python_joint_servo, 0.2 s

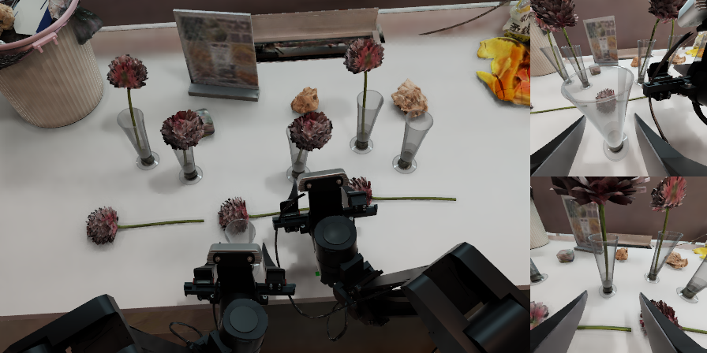R joints 35 119 51 58 28 4, 464 -72 81, 98 12 -18, 12 -99 1, 71. L joints -55 112 36 60 -53 -11, 345 56 68, 98 0 -21, -1 -100 -3, 69. Camera -7 -16 849, 53 4 -84, 1 -100 -4
right.servo_j([0.614, 2.071, 0.883, 1.021, 0.496, 0.064])
right.gripper.move(0.071)
left.servo_j([-0.961, 1.952, 0.627, 1.043, -0.932, -0.187])
left.gripper.move(0.069)

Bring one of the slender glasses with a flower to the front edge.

right.servo_j([0.609, 2.124, 0.954, 0.999, 0.490, 0.060])
right.gripper.move(0.070)
left.servo_j([-0.971, 1.935, 0.604, 1.066, -0.931, -0.190])
left.gripper.move(0.070)
